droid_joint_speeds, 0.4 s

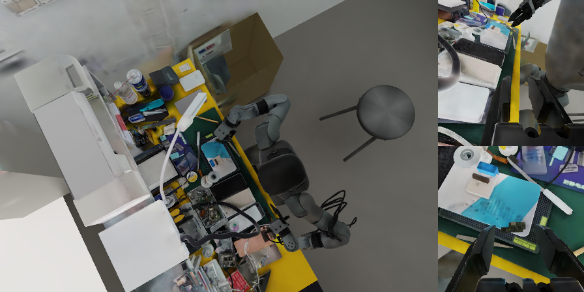R joints 36 -31 -32 -46 19 43 47, 134 -244 66, 58 28 -76, 41 -91 -2, 50. L joints 44 64 13 -27 -44 -11 -69, 75 120 110, 6 -95 -29, -95 -15 28, 22. Camera 249 -8 1422, -7 -15 -99, -91 42 0

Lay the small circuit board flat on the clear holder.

[0.02, -0.02, 0.04, 0.00, -0.01, -0.02, -0.03, 0.40, -0.04, -0.04, -0.08, -0.01, 0.02, 0.00, 0.02, 0.74]
